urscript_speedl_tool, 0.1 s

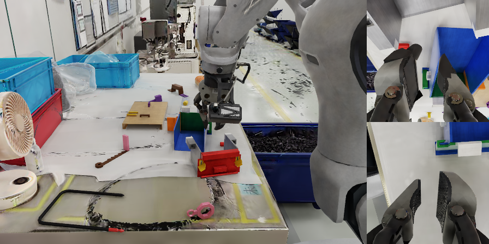R 104 295 933, -11 84 -53, -98 -1 20, 16. L 69 305 736, -4 98 18, -100 -4 0, 15. Camera 400, 0 38 93, 100 0 0

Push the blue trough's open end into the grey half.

speedl(in_tool([-0.063, 0.096, 0.077, -0.06, 0.41, 0.16]), a=5) # right
rq_move(255) # right
speedl(in_tool([0.164, -0.021, -0.035, 0.02, 0.37, -0.27]), a=5) # left
rq_move(194) # left
